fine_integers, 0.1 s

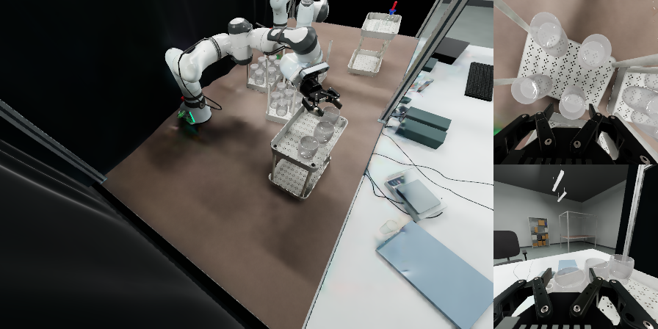R 758 -482 333, 85 -52 -10, -52 -86 0, 81. L 360 115 125, 0 0 -100, 33 -94 0, 79. Camera 854 -1148 861, -37 44 -82, 83 56 -7
75825,-48248,33297,20200,-5627,18225,8127,36036,11547,12501,30944,5249,-55,7890

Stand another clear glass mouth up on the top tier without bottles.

74233,-46631,36319,20448,-5969,18396,8107,36084,11409,11110,30943,5243,-2,7547
